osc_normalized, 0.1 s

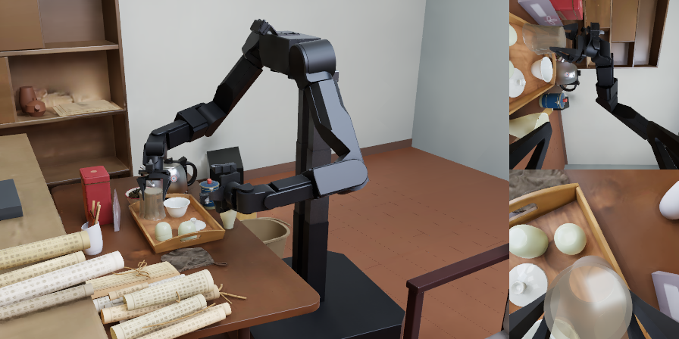R 589 -28 124, 17 45 -88, 94 -35 1, 63. L 439 217 250, 27 -96 0, 1 0 100, 97. Base. Camera 847 1666 838, -33 -88 -34, -94 35 0

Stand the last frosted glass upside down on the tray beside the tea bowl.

[-0.005, 0.000, -0.005, 0.000, 0.000, 0.000, 0.01, 0.000, 0.000, 0.000, 0.000, 0.000, 0.000, -0.95, 0.000, 0.000, 0.000]
